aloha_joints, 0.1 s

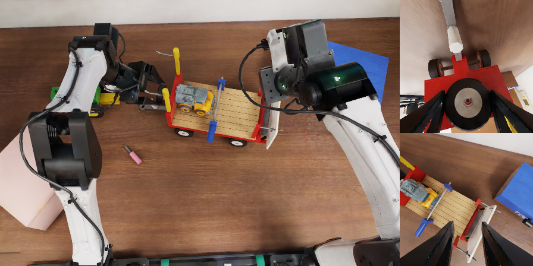R joints 16 89 91 -57 0 0, 385 -141 272, 55 17 -82, 27 -96 -1, 35. L joints -3 131 111 -68 41 -74, 445 121 113, -1 -66 -76, 95 -25 21, 55. Camera 23 28 898, 36 -2 -93, -4 -100 0
[-0.052, 2.284, 1.936, -1.194, 0.710, -1.287, 0.56, 0.286, 1.552, 1.583, -0.989, 0.002, 0.002, 0.35]

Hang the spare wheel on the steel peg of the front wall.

[-0.055, 2.269, 1.903, -1.171, 0.718, -1.302, 0.50, 0.286, 1.552, 1.583, -0.989, 0.002, 0.002, 0.36]
